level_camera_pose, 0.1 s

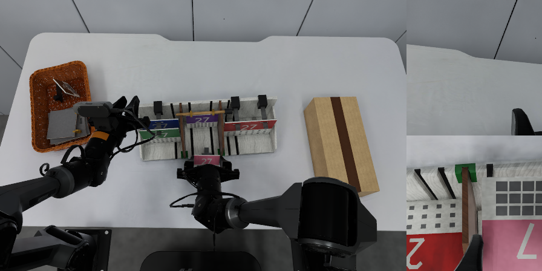R 16 776 230, -3 70 71, -100 -4 0, 71. L -184 658 353, 21 31 93, 96 -26 -13, 29. Camera 877, 1 93 37, 100 -1 0
R504694308497570571400496500071 L454665338521531593596474487029

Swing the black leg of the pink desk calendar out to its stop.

R502695312493568573400497494031 L454665338521531593596474487030
